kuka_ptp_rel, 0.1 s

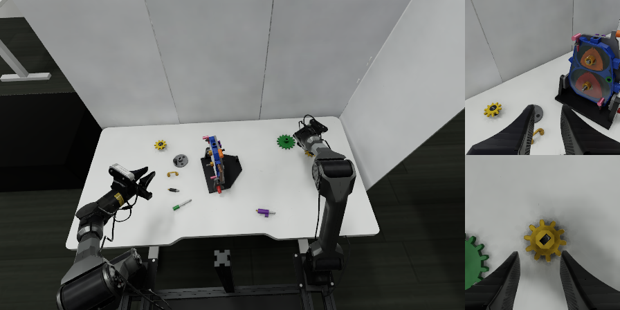R joints 3 121 -83 -35 40 70, 481 -374 67, 38 -34 -86, -71 -71 -3, 36. L joints 29 57 -21 90 -55 -55, 277 250 237, 81 -48 -33, -54 -83 -12, 24. Camera -154 -43 970, 56 1 -83, -2 -100 -2

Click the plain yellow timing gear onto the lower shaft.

R: PTP_REL {A1 0.05, A2 -0.03, A3 0.03, A4 -0.01, A5 0.07, A6 0.08}
R: GRIP(36.5)
L: GRIP(24.5)
